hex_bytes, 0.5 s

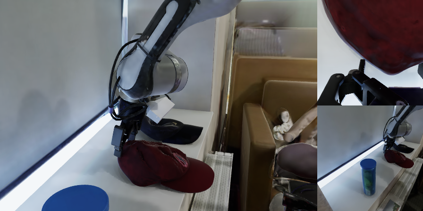R -104 363 715, -21 97 7, -34 0 -94, 80. Camera 420, 0 30 95, 100 0 0

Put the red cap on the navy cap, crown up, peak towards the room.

8A186B7DD7EF80E7ED148
